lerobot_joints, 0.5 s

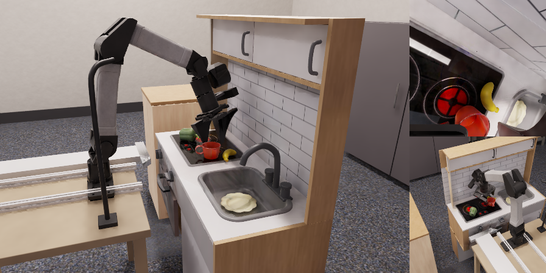R joints 10 99 74 -47 17 -21, 344 -6 111, 32 -24 -92, 41 -84 36, 74. Camera 27 -908 491, 29 89 -36, 95 -31 0
{"j1.pos": 9.7, "j2.pos": 99.5, "j3.pos": 73.5, "j4.pos": -47.3, "j5.pos": 16.6, "j6.pos": -20.9, "grip.pos": 100}

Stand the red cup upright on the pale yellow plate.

{"j1.pos": 8.9, "j2.pos": 100.1, "j3.pos": 71.4, "j4.pos": -46.4, "j5.pos": 15.9, "j6.pos": -21.9, "grip.pos": 100}
